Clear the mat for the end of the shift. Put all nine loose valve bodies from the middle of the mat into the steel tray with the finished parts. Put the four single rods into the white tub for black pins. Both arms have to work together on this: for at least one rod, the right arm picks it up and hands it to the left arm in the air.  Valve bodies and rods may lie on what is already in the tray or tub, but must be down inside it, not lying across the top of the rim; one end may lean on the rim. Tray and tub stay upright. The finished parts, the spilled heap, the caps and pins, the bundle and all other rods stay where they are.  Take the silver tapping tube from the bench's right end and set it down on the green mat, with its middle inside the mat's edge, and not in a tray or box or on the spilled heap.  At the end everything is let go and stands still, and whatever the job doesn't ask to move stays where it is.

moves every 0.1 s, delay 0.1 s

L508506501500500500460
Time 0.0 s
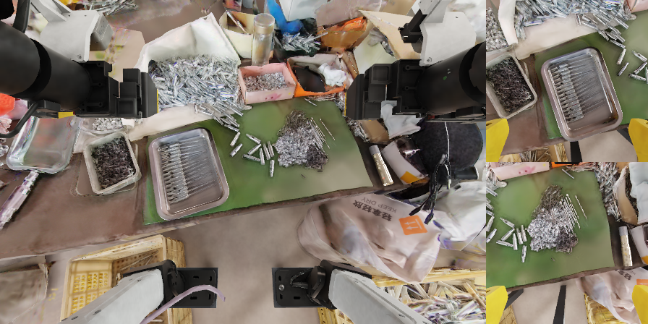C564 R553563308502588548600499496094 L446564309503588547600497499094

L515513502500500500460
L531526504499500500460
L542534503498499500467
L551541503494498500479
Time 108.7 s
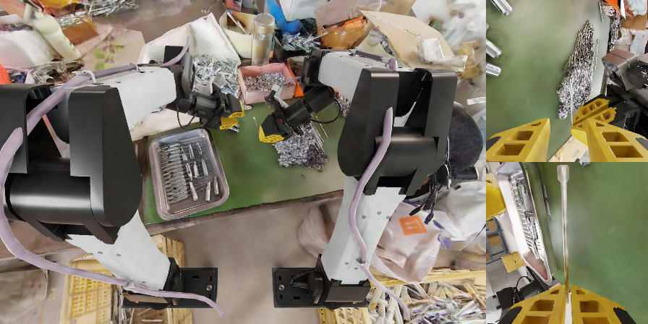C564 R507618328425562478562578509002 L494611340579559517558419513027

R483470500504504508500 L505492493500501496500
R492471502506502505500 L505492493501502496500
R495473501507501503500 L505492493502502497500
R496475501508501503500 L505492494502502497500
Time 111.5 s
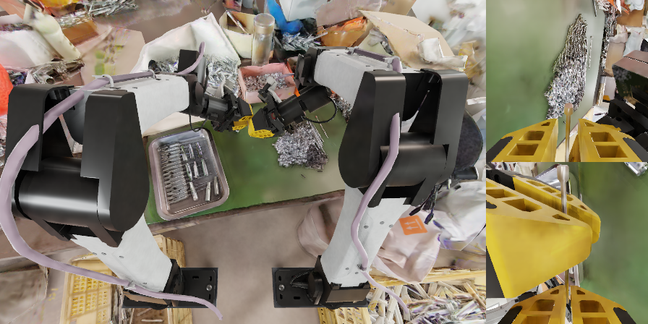C564 R501610328418555483555583508002 L502613340581556517555417513013

L500500501500500500495
L500500501501500500495
L500500501501500500495
hold
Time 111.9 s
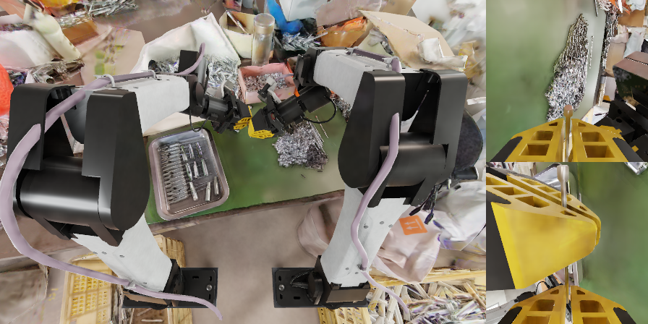C564 R501610328419556483555583508002 L502613340581556516555417513004

hold
hold
hold
L499501500500500500507
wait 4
R501499501500500501522
R500499501500500501522
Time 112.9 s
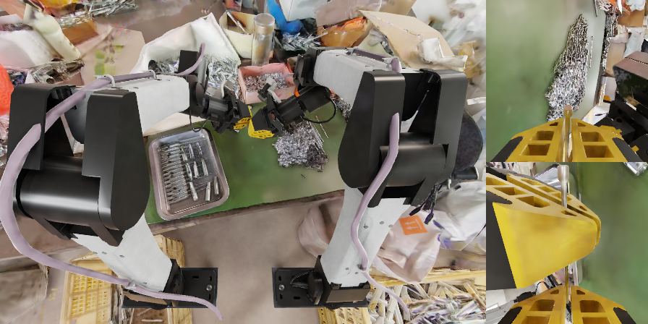C564 R501611328419556483555583509006 L502613340581556517555417513004

R509494503500500500512
R519490505
R537493514505499492500 L492495497
R552502522509498484500 L482491496
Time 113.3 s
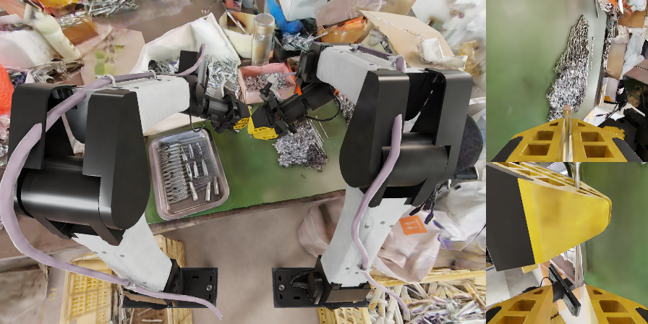C564 R504607327419555482555583507022 L502613340581557517555418513004

R567519525511495472500 L462490493
R576534526510494464500 L446486494504501500500
R584544525508494458500 L434486496506500504500
R589546525507494455500 L429486498509501509500
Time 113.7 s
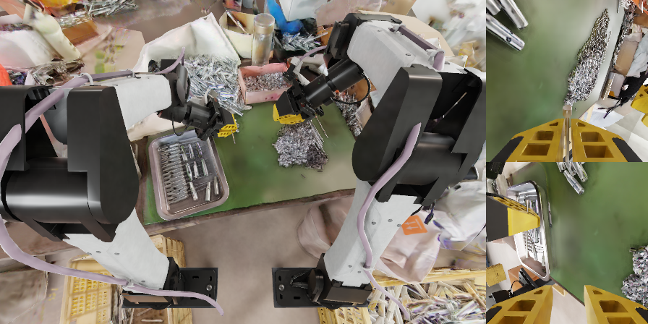C564 R522606335434575491572566520022 L488615334579560512556421525004

R590545525508494453500 L425490499508501516500
R590542525508495453500 L422497498505500523500
R582544517505496457500 L420503497502499528500
R574548510502497461500 L417507494498498530500
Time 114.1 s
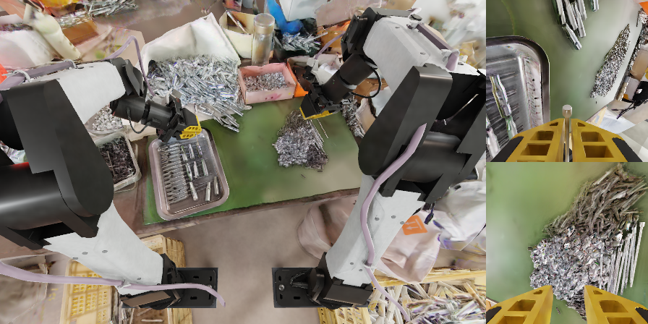C564 R542614344466594502590532530022 L467613332572568515563428528004

R558551497496499472500 L415508491495497531500
R544548490493500482500 L413508490493497532500
R530535490493500489500 L412507489492497532500
R520528491493500493500 L411507488491496532500
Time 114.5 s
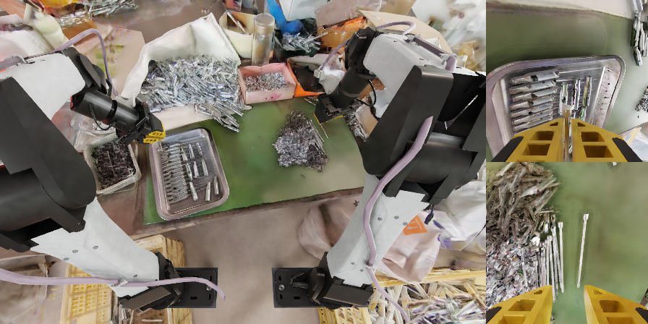C564 R559624348495599510594501533022 L438617328546588513580453538004

R512524492493500495500 L413506486490495531500
R510523493494501497500 L415505485489495531500
R509523493493501497500 L428507486490496527500
R509522493493501497500 L439509488492497524500
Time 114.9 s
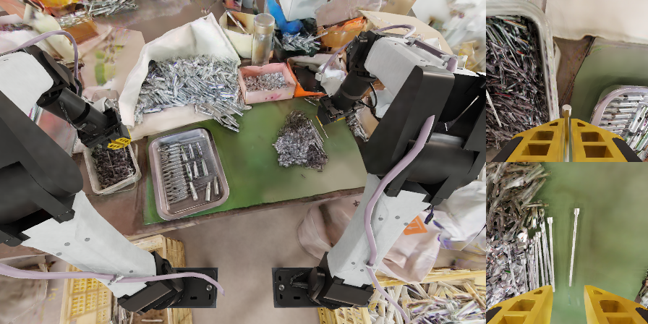C564 R561626348497600509594500534022 L413621324518598505586481547004

R508518494494501497500 L456518491494498516500
R506510496497501498500 L467525495497499511500
R504503498 L481528494497500506500
L492527491496501502500
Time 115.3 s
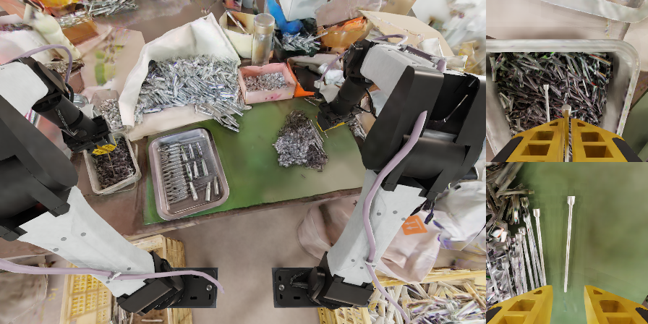C564 R563631346500600504594499534022 L401627323503600502587497550004

L496516492497501501500
L496506495
L495500496
L495499497
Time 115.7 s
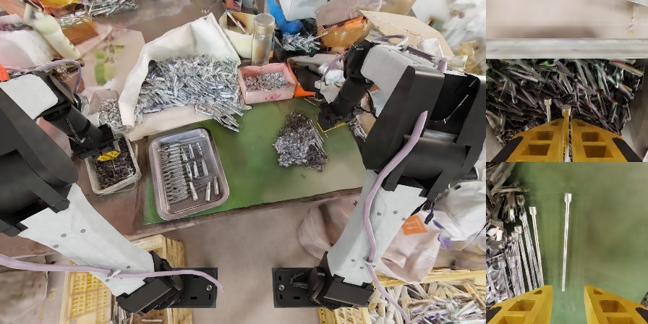C564 R564631346500600504594499534022 L401633322503600500587498550004

L495499497
L495499497
L495499497
L497499498
hold
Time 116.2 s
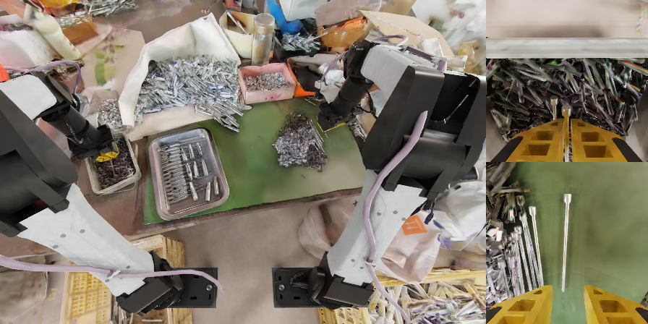C564 R564631346500600504594499534022 L400633321502600499587499549004

hold
hold
hold
hold
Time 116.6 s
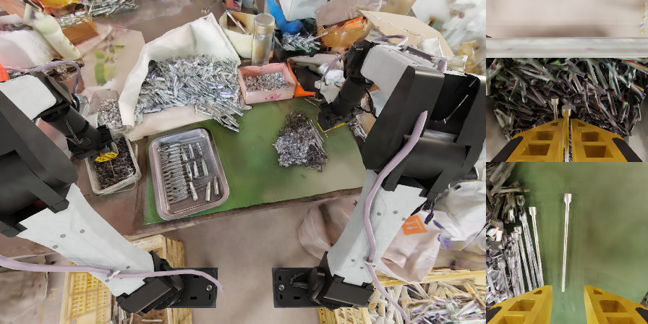C564 R564631346500600504594499534022 L399633321501600499587499549004

hold
hold
hold
hold
R500504499499504501500 L500499501500500500514
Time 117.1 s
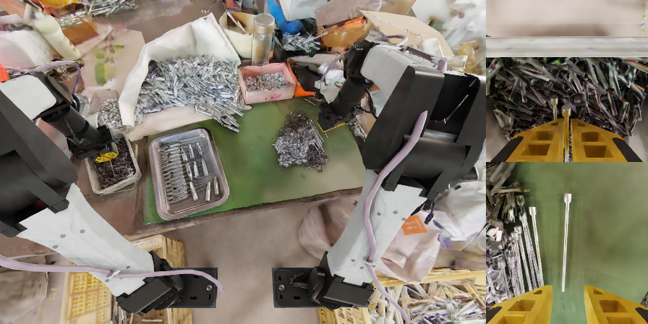C564 R564631346500600504594499534022 L399633321502600499587499549004

R500507498498507501500 L500499501500500500511
R500512497497507501500 L500491501500500500505
R500516496496506501500 L500483501
R500516496496505501500 L498467503
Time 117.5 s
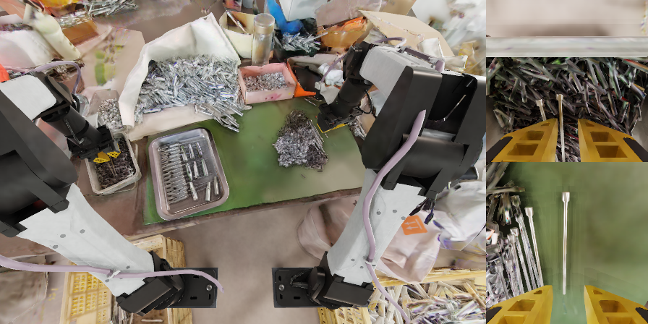C564 R563632346500600502595500530022 L400633320502600498587499549015

R500515496496504501500 L496451506503500502500
R500511497497503501500 L494450509505500503500
R500508498498502501500 L494454509505500504500
R500505499 L495466508505500504500
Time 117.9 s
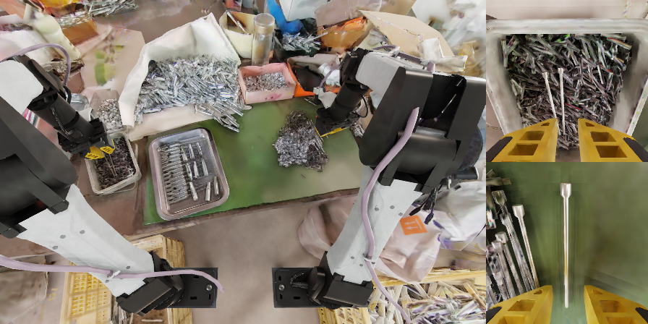C564 R563636345499600499596501528022 L400624320504600495587499549015

R500503499 L495476507505500504500
R500503499 L497482504504500503500
R500503499 L497483504503500502500
R500503499499502500495 L498483504503500502500
